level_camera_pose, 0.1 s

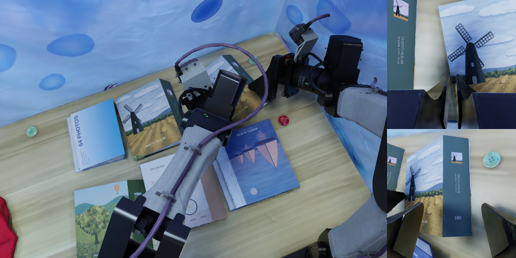R 167 705 364, -70 47 54, 72 48 51, 82. L 20 734 296, -18 75 63, 88 -15 44, 9. Camera 762, -1 95 32, 100 1 0
R542676341430547554572548551082 L505684324482575563588485544009

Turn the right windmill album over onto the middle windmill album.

R542679341430546555572546552082 L505689322481575564588484545010
